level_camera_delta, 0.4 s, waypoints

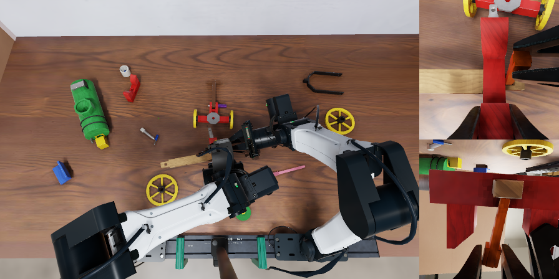R 40 663 213, -95 26 -16, 18 5 -98, 12. L 22 674 168, -14 76 63, 98 1 20, 20. Camera 794, 0 94 34, 100 0 0

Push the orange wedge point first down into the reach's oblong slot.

R499506503500500499488 L500500500500500500485
